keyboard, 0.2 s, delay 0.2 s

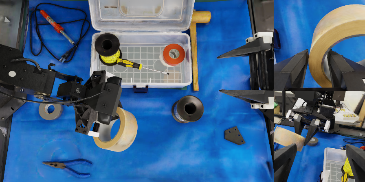R 180 391 120, -100 -2 -5, -5 -15 99, 63. L -50 529 59, 59 79 -17, -23 -3 -97, 19. Camera 678, 0 98 21, 100 0 0

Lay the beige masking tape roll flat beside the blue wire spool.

R> a12 f15 s18 k1 q2 L> d3 r9 w8 q2 l8 x19
